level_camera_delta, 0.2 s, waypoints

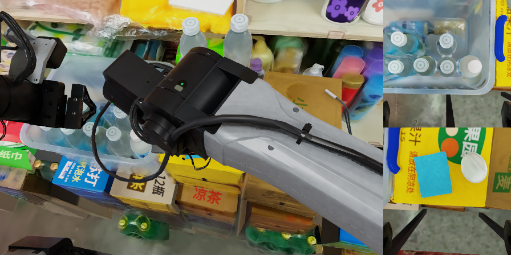R -22 420 200, 5 92 38, 99 -2 -10, 98. L -262 381 250, 9 89 45, 98 -1 -19, 97. Camera 590, -9 89 46, 100 10 0

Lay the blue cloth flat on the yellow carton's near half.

R501496502501501501501 L500500500500500500501
